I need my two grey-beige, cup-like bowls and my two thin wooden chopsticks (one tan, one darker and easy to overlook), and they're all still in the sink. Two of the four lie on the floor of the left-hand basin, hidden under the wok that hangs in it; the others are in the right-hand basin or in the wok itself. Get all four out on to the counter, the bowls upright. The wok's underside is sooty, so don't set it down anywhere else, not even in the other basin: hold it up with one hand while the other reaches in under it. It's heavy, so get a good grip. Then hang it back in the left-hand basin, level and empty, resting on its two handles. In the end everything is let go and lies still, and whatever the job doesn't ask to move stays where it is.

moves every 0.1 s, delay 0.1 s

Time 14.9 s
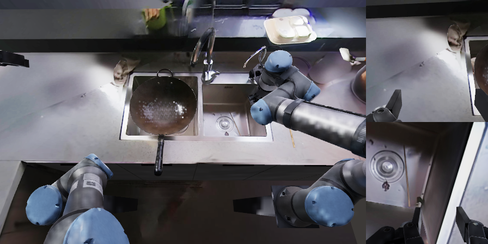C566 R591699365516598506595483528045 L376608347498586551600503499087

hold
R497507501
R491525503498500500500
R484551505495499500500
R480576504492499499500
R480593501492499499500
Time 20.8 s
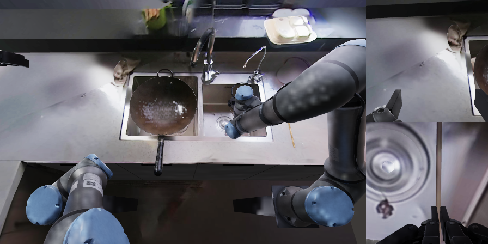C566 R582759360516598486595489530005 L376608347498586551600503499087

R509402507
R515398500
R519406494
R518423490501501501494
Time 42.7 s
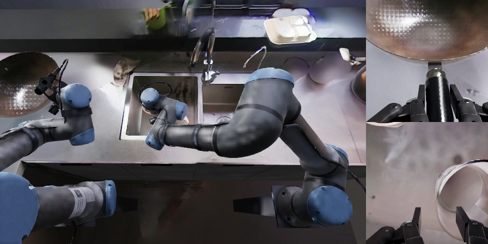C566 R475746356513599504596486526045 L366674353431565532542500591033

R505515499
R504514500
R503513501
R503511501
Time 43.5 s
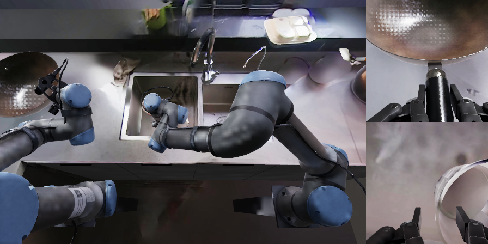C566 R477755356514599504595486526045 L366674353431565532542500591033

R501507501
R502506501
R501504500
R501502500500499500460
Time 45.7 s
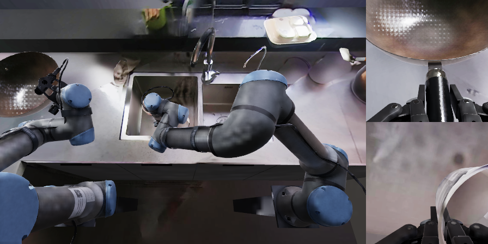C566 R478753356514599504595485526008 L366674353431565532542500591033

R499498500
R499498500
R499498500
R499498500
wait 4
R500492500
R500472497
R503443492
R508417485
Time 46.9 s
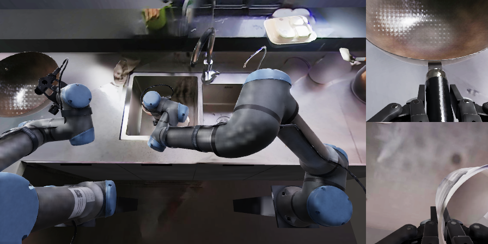C566 R478747356514599504595485526008 L366674353431565532542500591033

R516399480
R524389476
R534387473
R541392471
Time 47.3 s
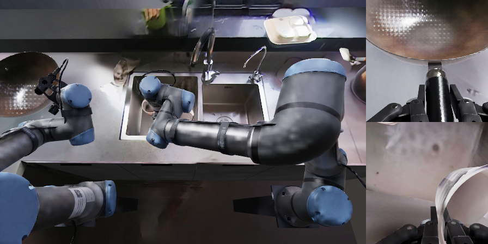C566 R484710348514599504595485526008 L366674353431565532542500591033

R545404470
R544421473
R538442478
R526465486
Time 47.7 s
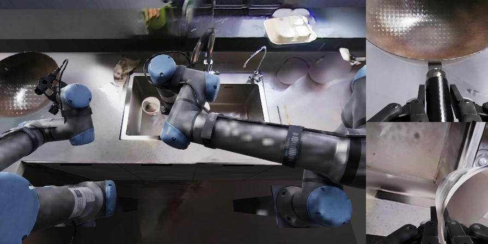C566 R499676338514599504595485526008 L366674353431565532542500591033

R512486494
R503498499
hold
hold
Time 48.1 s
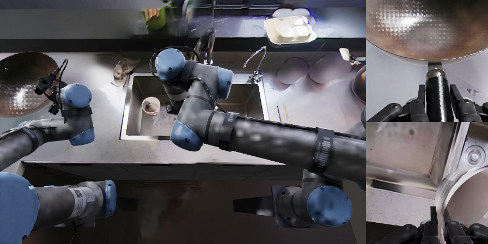C566 R503670335514599504595485526008 L366674353431565532542500591033

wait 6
R517500509
R562500529500504500492
R620501548500509501492
R596500536500508501492
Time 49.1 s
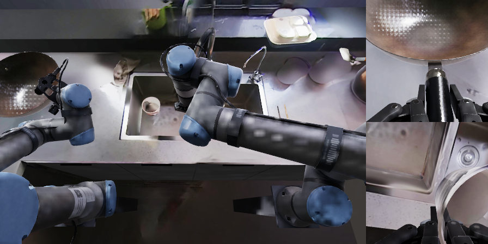C566 R517671341514599503596485524008 L366674353431565532542500591033

R613505527500508501492
R626510515500509500492
R613510512500508500492
R587510499501506500492
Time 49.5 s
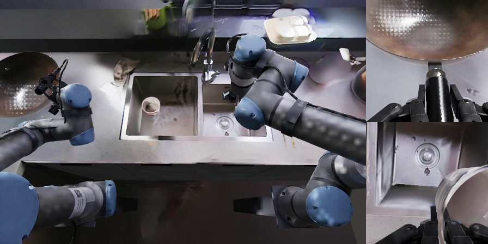C566 R562673350514599501598486512008 L366674353431565532542500591033

R558508496501504501492
R551507496500504500492
R511500500
hold
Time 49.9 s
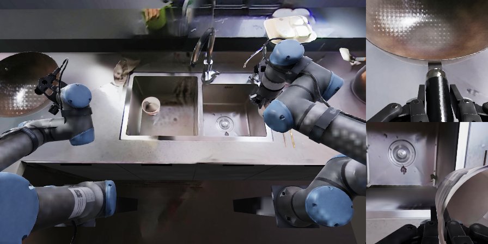C566 R582676348514599501599486507008 L366674353431565532542500591033

hold
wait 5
R505502505
R520509518500502500492
R544519536500504500492
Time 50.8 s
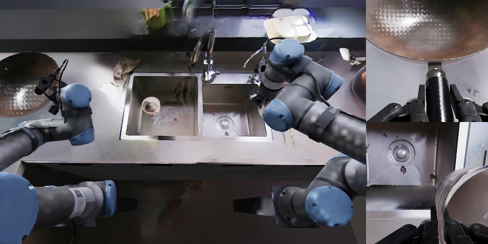C566 R583676349514599501599486507008 L366674353431565532542500591033

R569529548500506500492
R591535552500506500492
R606539546500507500492
R614540535500507500492
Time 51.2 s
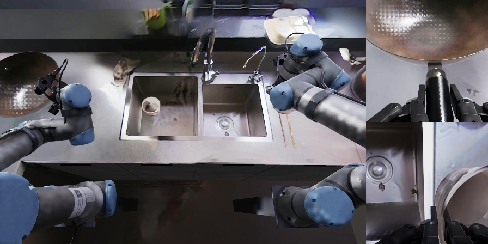C566 R609687365514599500599486500008 L366674353431565532542500591033

R609538521500506500492
R591532510500505500492
R560521503500503500492
R527510501
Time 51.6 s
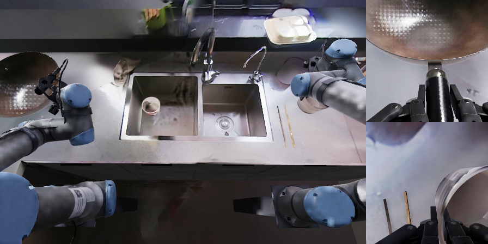C566 R646699372513599499599486493008 L366674353431565532542500591033

R507502500
hold
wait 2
R500506500
R500511500
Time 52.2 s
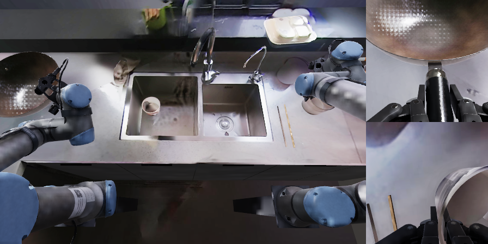C566 R650701372513599499599487492008 L366674353431565532542500591033

R500516499499500499492
R500511499
R500508499
R500506500
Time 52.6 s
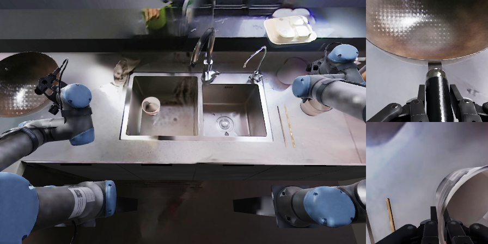C566 R650704372514599498599486492008 L366674353431565532542500591033

R500505499500501500537
R500503499500501500537
R500501498500500500537
R500501499500500500525
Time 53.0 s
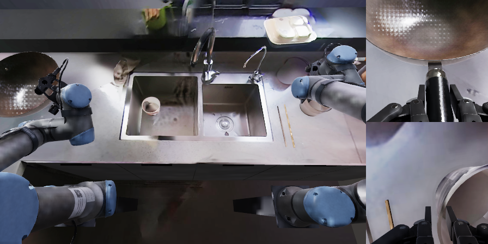C566 R650706372514599498599486492026 L366674353431565532542500591033

R500501499500500500512
hold
hold
hold
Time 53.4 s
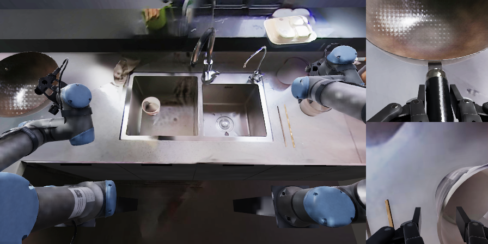C566 R650706372514599499599486492045 L366674353431565532542500591033

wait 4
R499494500
R498488500
R497482501
R498482502
R498482502
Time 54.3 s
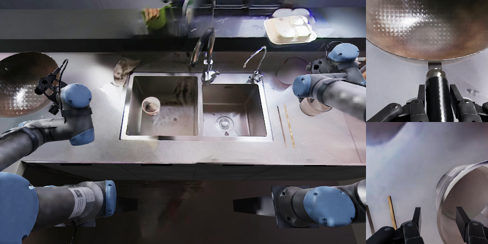C566 R649701371514599498599486492045 L366674353431565532542500591033

R498482501
R498485501
R499491501
R499497501
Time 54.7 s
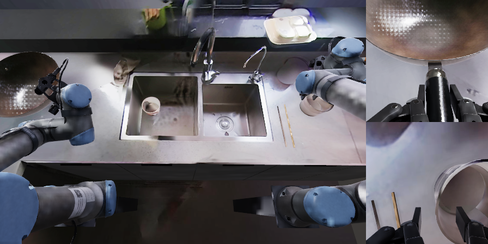C566 R649697371514599498599486492045 L366674353431565532542500591033

R499498501
R499498501
R500498501
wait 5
R497500501
R489498504
R476496507502502500500
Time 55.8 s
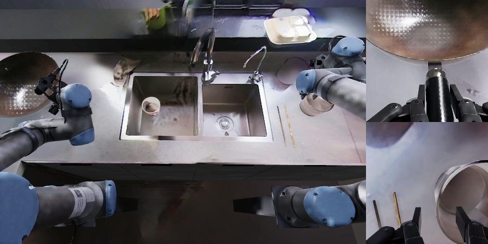C566 R648696372514599498599486492045 L366674353431565532542500591033

R461493510503503501500
R448492511504504501500
R437490512504504502500
R427487510504505502500
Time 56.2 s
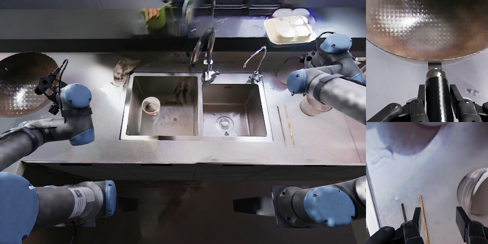C566 R634694376513599502598487488045 L366674353431565532542500591033

R418485507505506503500
R409484501505506503500
R404484495505506504500
R400482487504507505500
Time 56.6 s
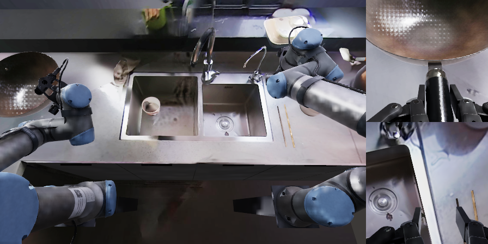C566 R603688379510599507598491480045 L366674353431565532542500591033

R399482479503507506500
R398481471503507506500
R401481464502507506500
R405481457502507506500
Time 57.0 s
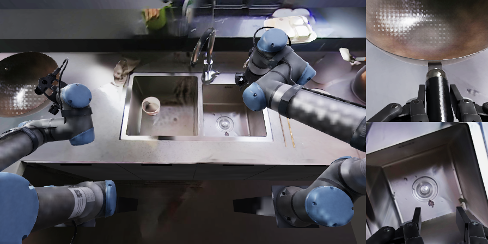C566 R566682372504599511596499471045 L366674353431565532542500591033

R412482451501507507500
R419483447501506506500
R427483445500506506500
R436484446499505505500
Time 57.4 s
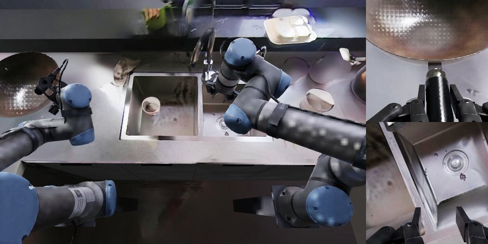C566 R534675355497599512593507463045 L366674353431565532542500591033

R446486449499505505500
R456488454499504504500
R465491461499504503500
R475493471499503502500
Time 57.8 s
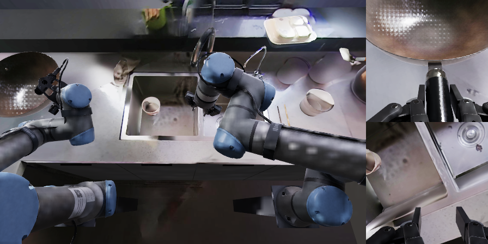C566 R515670337492599512590512458045 L366674353431565532542500591033

R485496482
R494498492
R499500498
R500500500
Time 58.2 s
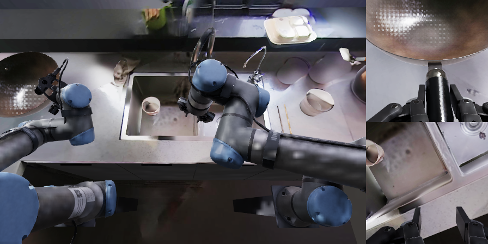C566 R509669331491599511589513456045 L366674353431565532542500591033

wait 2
R496502502
R486506508
R472514518499500501500
R458523528
R448534537498501501500
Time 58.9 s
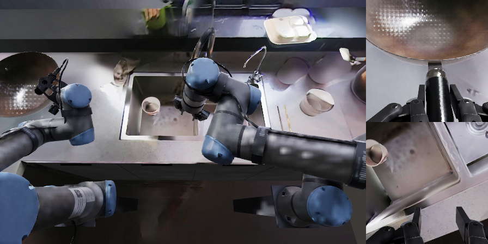C566 R503671335490599511589513455045 L366674353431565532542500591033

R440546544
R438560551498502500500
R440572555
R445582557499502500500
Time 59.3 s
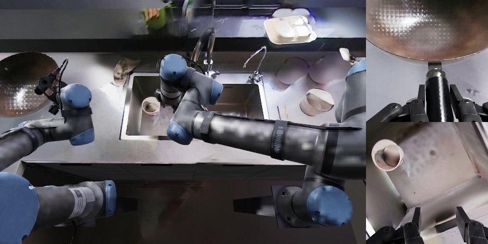C566 R482689352490599509588513454045 L366674353431565532542500591033

R452590556499501501500
R461594553
R471594548498501501500
R480589541
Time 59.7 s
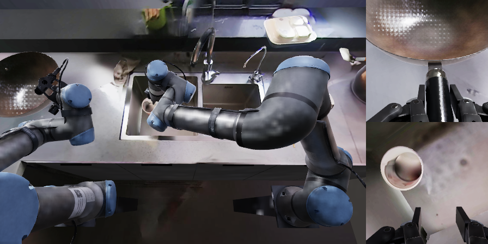C566 R465720373489599508587514452045 L366674353431565532542500591033

R488578534
R494561525
R497539515
R499518506
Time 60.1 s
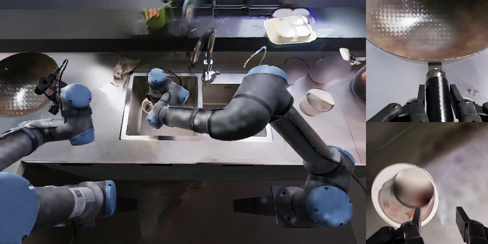C566 R461746385488599507586514451045 L366674353431565532542500591033

R500506501
R501502500
R501502500
R501502500
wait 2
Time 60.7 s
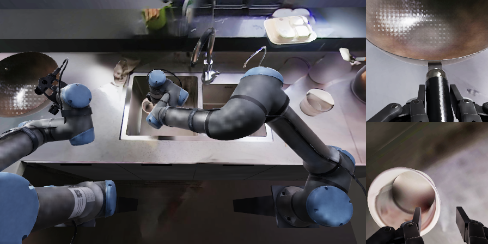C566 R461749386488599507586514451045 L366674353431565532542500591033

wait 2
R500506500
R499511500500501501500
R499515501
R498513502
